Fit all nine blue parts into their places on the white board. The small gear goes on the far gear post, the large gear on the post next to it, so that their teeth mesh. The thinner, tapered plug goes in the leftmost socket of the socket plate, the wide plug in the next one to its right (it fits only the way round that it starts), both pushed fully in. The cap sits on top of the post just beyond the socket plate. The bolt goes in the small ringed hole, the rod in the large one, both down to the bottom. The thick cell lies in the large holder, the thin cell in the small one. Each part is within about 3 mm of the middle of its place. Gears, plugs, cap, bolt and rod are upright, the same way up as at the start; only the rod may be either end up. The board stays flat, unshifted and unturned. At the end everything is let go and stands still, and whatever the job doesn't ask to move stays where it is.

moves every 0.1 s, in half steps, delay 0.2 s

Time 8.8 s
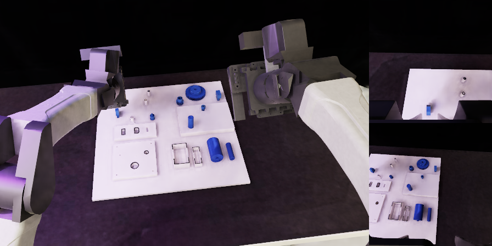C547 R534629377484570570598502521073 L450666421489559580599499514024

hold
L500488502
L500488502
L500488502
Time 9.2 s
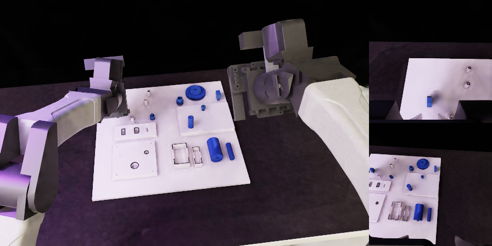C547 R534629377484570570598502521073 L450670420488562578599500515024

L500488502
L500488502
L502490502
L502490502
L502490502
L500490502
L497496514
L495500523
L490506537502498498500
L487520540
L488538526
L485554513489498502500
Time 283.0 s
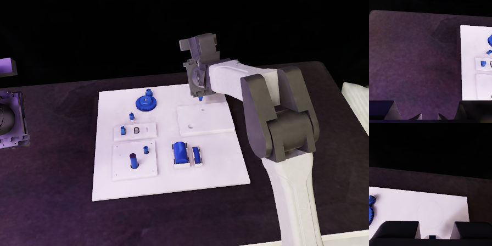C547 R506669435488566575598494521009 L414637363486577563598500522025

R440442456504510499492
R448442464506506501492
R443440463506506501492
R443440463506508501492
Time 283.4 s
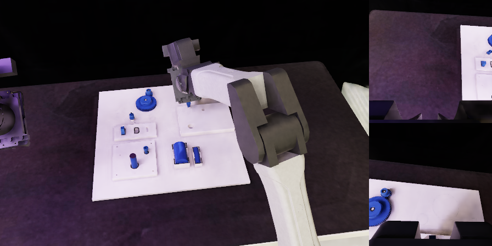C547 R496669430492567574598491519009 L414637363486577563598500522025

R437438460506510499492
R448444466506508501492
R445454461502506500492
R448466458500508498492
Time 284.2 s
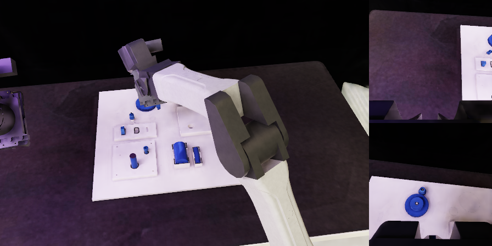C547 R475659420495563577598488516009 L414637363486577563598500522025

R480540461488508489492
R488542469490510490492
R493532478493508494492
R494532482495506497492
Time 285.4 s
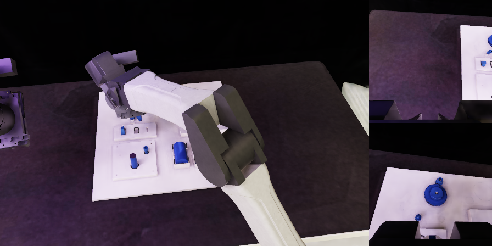C547 R468665412501567574598484513009 L414637363486577563598500522025

R488538491
R488540491
R490536492
R489532494
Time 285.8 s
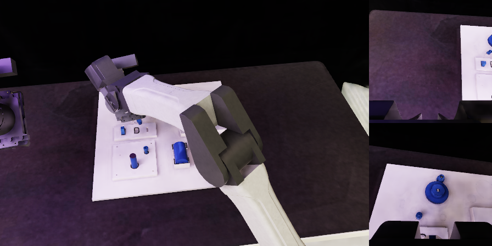C547 R467667412501567574598484513009 L414637363486577563598500522025

R491526494
R491524494
R491524494
R491524494
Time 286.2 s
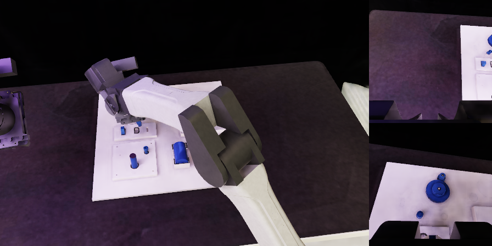C547 R467668412501567574598484513009 L414637363486577563598500522025

R493522494
R495516495
R498506500
hold
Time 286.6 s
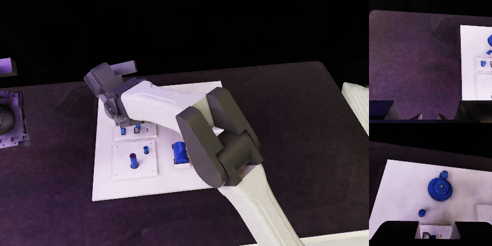C547 R466671411501568574598484513009 L414637363486577563598500522025

R500494502
R502496502
R502496500
hold
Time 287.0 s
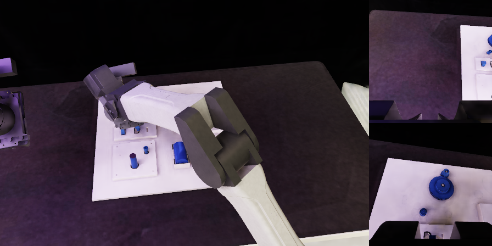C547 R466671411501567574598484513009 L414637363486577563598500522025

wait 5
R500500500
R500504500
R498506500
R498510498
R497512497
R496514499
R496514499
R496516501
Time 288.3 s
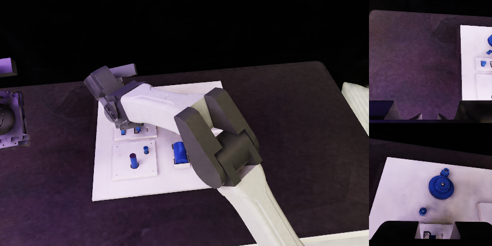C547 R466672411501567574598484513009 L414637363486577563598500522025

R496520499
R496520499
R496518499
R496516499
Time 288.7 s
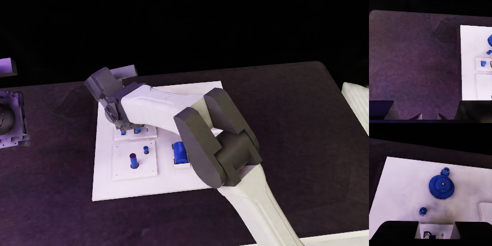C547 R466673411501567574598484513009 L414637363486577563598500522025

R496516499
R497516497
R497516497
R498514498
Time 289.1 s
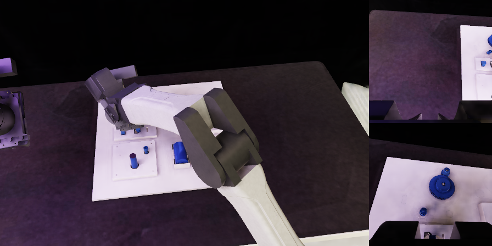C547 R466673411501567575598485513009 L414637363486577563598500522025

R498510498
R498508498
R501508496
R501508496
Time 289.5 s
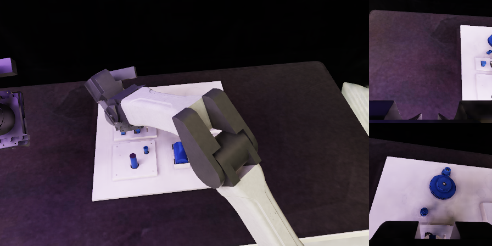C547 R465674411501566575598485513009 L414637363486577563598500522025

R501506496
R501508496
R501506496
R501506496
R501506496
R501506496
R501506496
R498506498
R498506498
R496506499
R496506499498498500492
R494506501
R493504503
R491504502
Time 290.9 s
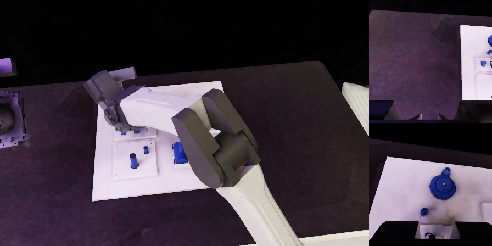C547 R465674411501566575598484512009 L414637363486577563598500522025

R491504502
R493504503
R495504503
R494504501
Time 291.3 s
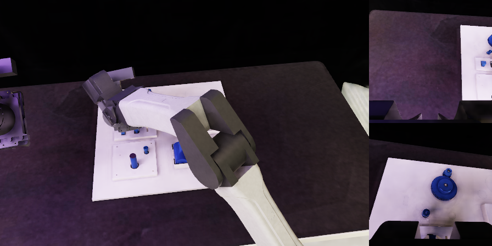C547 R464674412501565576598484512009 L414637363486577563598500522025

R496504501496496499492
R496494501
R494494501
R494496501
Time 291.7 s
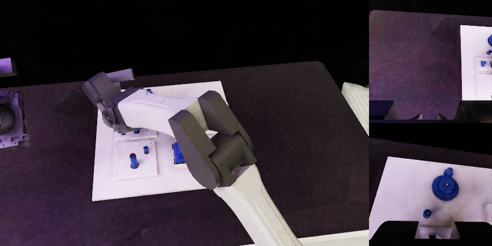C547 R464676412502566576598484512009 L414637363486577563598500522025

R494498501
R496498501497496503492
R498498502500496508492
R498500502501496513492
R500500500503496515492
R500500500502496517492
R500500500500496518492
R502502500500496518492
R498502500498494520492
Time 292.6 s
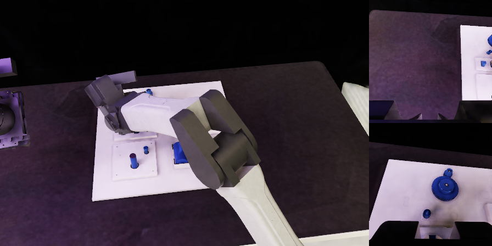C547 R464676412499562578599488511009 L414637363486577563598500522025

R498502498498494520492
R498502498496494520492
R498502498494494517492
R498504498493494515492
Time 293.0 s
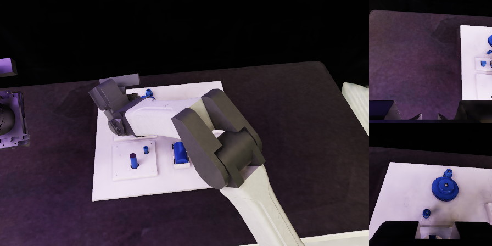C547 R464676412496559580599492511009 L414637363486577563598500522025

R498504498491494512492
R498504498491494512492
R498504498491494512492
R498504498492494510492
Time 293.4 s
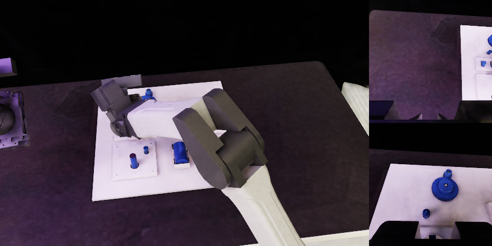C547 R464676412495559581599493511009 L414637363486577563598500522025

R498502498492494510521
R498500498492494510522
R498498498492494510520
R499486504496496509500
R500482498496496509500
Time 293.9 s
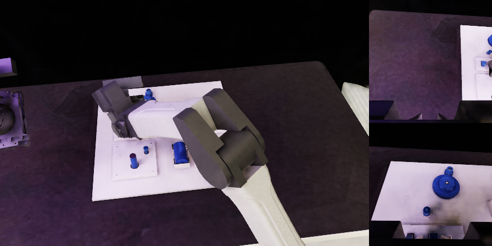C547 R464677411494560580599494512030 L414637363486577563598500522025

R499476494496496509500
R501464494496496509500
R501452494496494509500
R501438494496494507500
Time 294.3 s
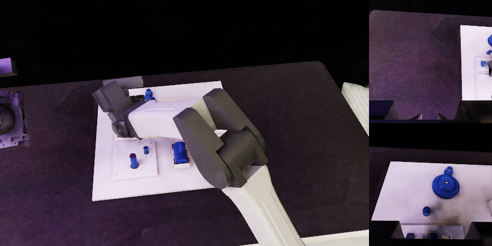C547 R464677411494560580599495511030 L414637363486577563598500522025

R501424494496494507500
R503404495496494507500
R507382495496496507500
R522358494498496508500
